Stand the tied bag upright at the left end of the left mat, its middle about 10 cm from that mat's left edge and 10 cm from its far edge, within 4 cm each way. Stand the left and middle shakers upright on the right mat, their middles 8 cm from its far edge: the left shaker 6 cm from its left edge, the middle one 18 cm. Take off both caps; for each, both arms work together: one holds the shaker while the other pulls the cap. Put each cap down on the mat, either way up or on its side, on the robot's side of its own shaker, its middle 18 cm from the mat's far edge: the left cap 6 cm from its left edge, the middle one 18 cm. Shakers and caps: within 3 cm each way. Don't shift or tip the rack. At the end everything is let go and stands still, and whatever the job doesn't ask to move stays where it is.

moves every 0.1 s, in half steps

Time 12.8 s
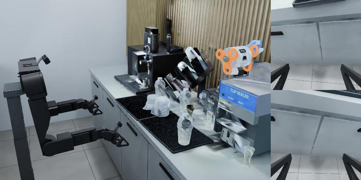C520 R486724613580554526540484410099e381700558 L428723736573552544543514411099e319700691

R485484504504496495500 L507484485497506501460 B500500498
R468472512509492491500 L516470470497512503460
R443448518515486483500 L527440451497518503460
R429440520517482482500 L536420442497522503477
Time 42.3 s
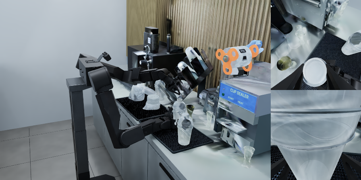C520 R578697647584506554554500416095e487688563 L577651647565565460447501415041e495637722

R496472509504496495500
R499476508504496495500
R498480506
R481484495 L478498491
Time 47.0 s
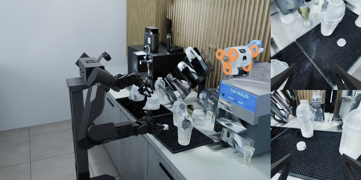C520 R537684602579514559560500420095e452654517 L530665681571567480473500404071e462660752

L466418622499480491500
L468434627498478493500
L471440630500476494500e421434581
L474452634500476494500e413434576
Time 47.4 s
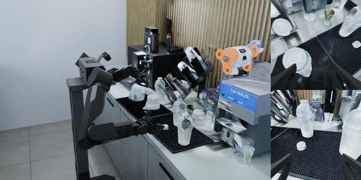C520 R537684602579514559560500420095e452654517 L525656707574567492490499400071e448651766

L478454640503476493500
L480468640502474494500
L483480639501474496500
L493494641500474500500
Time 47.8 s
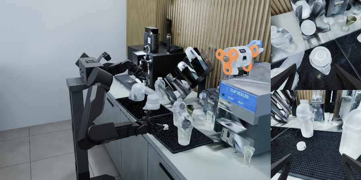C520 R537684602579514559560500420095e452654517 L521651732577564504505500400071e430642776

L506492650500474500500
L530494645500480500500
L548496641500486500500
L565500613499492502500
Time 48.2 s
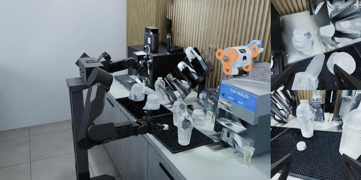C520 R537684602579514559560500420095e452654517 L527652757575565511513501401071e422639778

L573494595500496500500
L564486561
L549496538496500499500e535508492
L525496518e519508495
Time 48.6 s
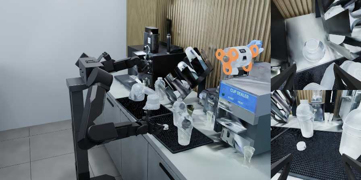C520 R537684602579514559560500420095e452654517 L536653767575566510513502401071e426638778

L513488510
L503486503
L504486500
L504486500
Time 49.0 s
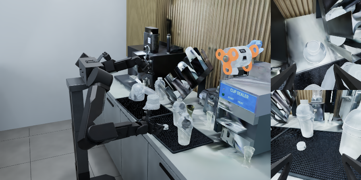C520 R537684602579514559560500420095e452654517 L538653769575566510513500401071e427639777

L504488500
L503488499
L503492499
L501496498
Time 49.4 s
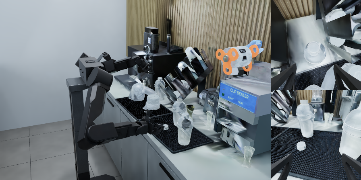C520 R537684602579514559560500420095e452654517 L538651769575565510513500401071e428639777

hold
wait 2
L514510501
L528524505501498498500
L547542512500494500500
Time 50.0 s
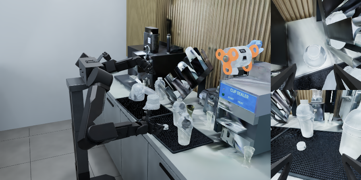C520 R537684602579514559560500420095e452654517 L542653769577563511514501401071e431640776

L553558514499494504500
L556560517499494504500
L552556520499494504500
L540546520499494504500
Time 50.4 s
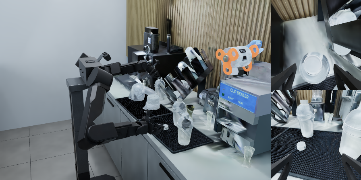C520 R537684602579514559560500420095e452654517 L553662771576564513517500401071e439643773

L528536515499494502500
L513522511501496503460
L502512505501498503460
L499502502501500503460
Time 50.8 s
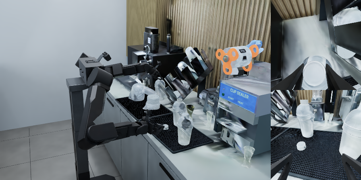C520 R537684602579514559560500420095e452654517 L555665773575564514519500402041e442644772

L499502502500500500460
L499502502500500500460
L499504502500500500460
L497504501
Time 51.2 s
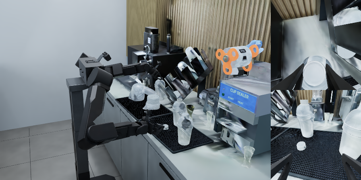C520 R537684602579514559560500420095e452654517 L555665773575564514519500402040e442644772

hold
L497488501
L496472500
L496460499
L498454499
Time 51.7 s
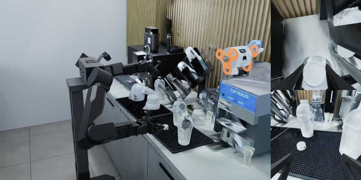C520 R537684602579514559560500420095e452654517 L555663773574566514519500402040e443643772

L497464497
L499476497
L499484497
L499486497
L499484497
L499484497
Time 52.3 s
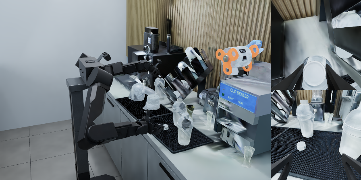C520 R537684602579514559560500420095e452654517 L555661773574565514519500402040e443642772

L498486499
L499488502
L499494502
hold
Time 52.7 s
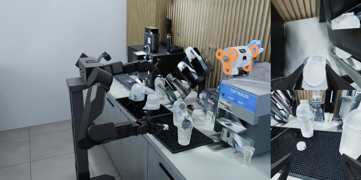C520 R537684602579514559560500420095e452654517 L555660773575564514519500402040e442641773

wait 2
L498476499
L498454499
L501416498501504498490
L499398497
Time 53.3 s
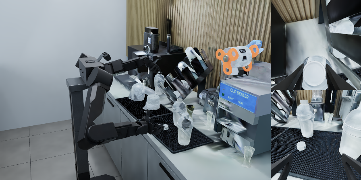C520 R537684602579514559560500420095e452654517 L554650772574566513518500402040e443638774

L490382494503504497490
L480376486501506496490
L449398465501512496490
L421424448501516496490
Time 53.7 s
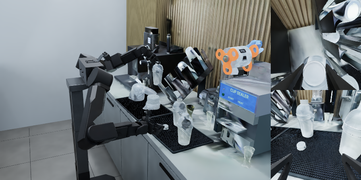C520 R537684602579514559560500420095e452654517 L547628768575565509512499401040e441630776

L399468433503520497490
L397490424503522497490
L407516402503524503490
L423512389504526501490
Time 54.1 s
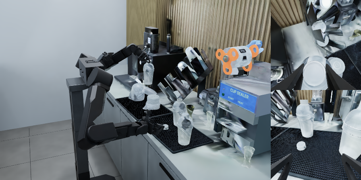C520 R537684602579514559560500420095e452654517 L528624754576564499499500400040e429629780

L462508370503528499490
L491514363502526501490e544500491
L528518361500526500490e584496483
L545510361503526499490
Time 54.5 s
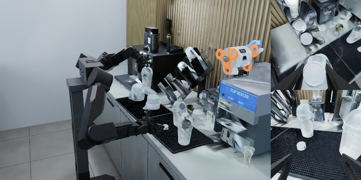C520 R537684602579514559560500420095e452654517 L526627733575565489486500401040e433630779

R501502520501502498505 L557508370500522500490
R502506539501502498505 L559512371499522502490
R501506574505502498500 L563514376499520502490e609486450
R504506589506504496500 L566516384499516502490e605478446
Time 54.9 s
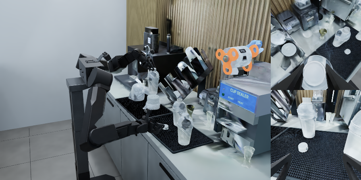C520 R538686610581514557558498418099e453664524 L538627704574563476469501405040e457630769

R504508611508506495500 L569528394501514503490
R504510624508506495500 L572542393500516504490
R504516633510506497500 L572568408500514506490
R508522628507506498500 L573582423500510504490
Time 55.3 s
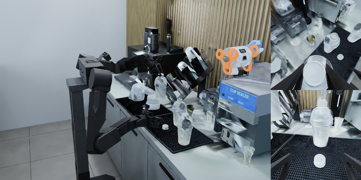C520 R539686633584507554554499416099e456684544 L550633684572562468458502409040e473631758

R509530621504506500500 L568606447500506506490
R508530619503506499500e506570629 L562626455501506509490
R507528604503506499500e503552615 L553620469501502509490
R506528590504506501500 L546602475502502507490
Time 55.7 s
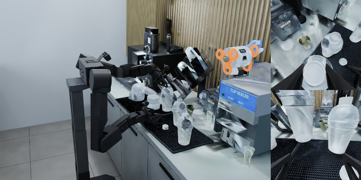C520 R540689654587503550550501413099e457697566 L560650676569563464453502412040e478638750

R507524565 L531578482
R507520548498502499500 L521568489500498506490
R504512527 L509560493e498536482
R502510518 L505558493
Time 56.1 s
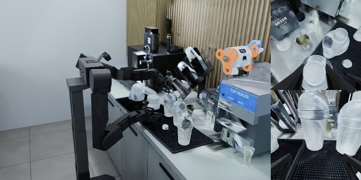C520 R540691661587503548548500413099e459700574 L564660674568563464452501412040e479642747

R502506507 L500544494
R503506503 L503524497
R503506503 L504516495
R503506503 L504514495
